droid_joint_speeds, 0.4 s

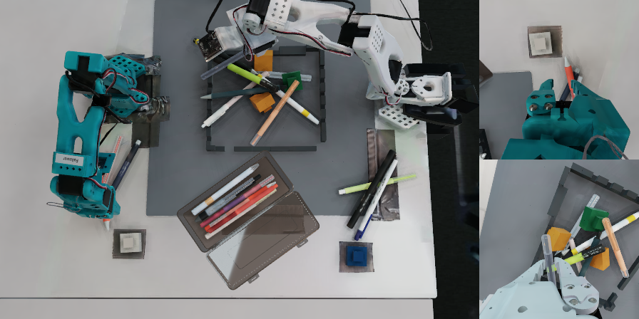R joints 15 30 -39 98 131, 47 9 85, 1 2 -100, -90 -44 -2, 9. L joints 100 4 7 70 97, -226 235 66, -15 3 -99, -2 100 4, 22. Camera -255 -14 863, 15 5 -99, 6 -100 -4

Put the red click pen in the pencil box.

[0.00, 0.00, -0.01, 0.01, 0.00, 1.00, 0.07, 0.13, -0.04, -0.07, 0.44, 0.80]
